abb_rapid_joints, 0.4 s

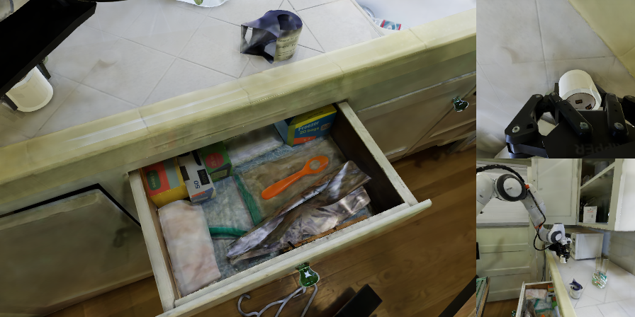R joints -1 36 14 -109 -14 158 -3, 671 165 29, 23 10 -97, -41 91 0, 60. Camera 259 98 369, 36 -27 -89, -61 -79 0
MoveAbsJ [-0.9,35.6,14.1,-108.8,-13.9,158.5,-2.8], vmax, fine, tool0;
g_MoveTo 60.4;

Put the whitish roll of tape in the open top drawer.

MoveAbsJ [-0.8,35.9,13.8,-108.9,-14.1,160.4,-2.7], vmax, fine, tool0;
g_MoveTo 17.8;
